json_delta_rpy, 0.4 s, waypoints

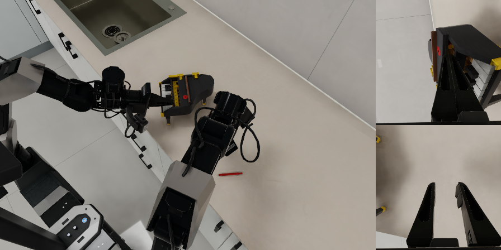R 445 -216 78, 49 19 -85, -20 -93 -32, 22. L 420 -41 116, 70 -66 -28, -20 19 -96, 0. Camera 96 -385 750, 40 33 -85, 63 -77 -1

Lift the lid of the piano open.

{"right": {"position": {"x": 25.3, "y": 66.7, "z": 38.3}, "rotation": {"roll": -3.2, "pitch": -18.5, "yaw": 23.0}}, "left": {"position": {"x": -0.9, "y": -0.8, "z": 0.5}, "rotation": {"roll": 0.0, "pitch": 0.0, "yaw": -0.1}}}
